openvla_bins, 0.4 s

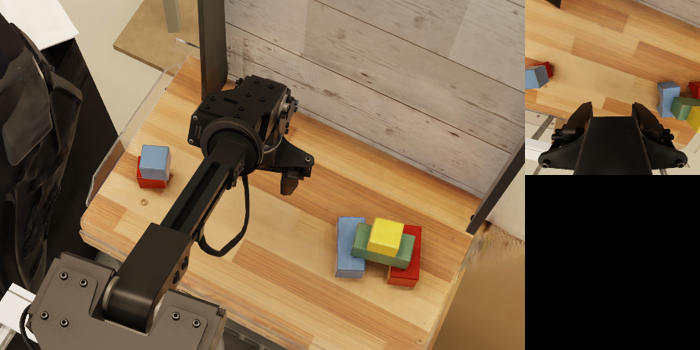R -3 2 828, 0 40 92, 99 15 -6, 48. Camera 870, 0 -40 -92

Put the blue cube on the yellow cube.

93 115 137 132 126 120 220
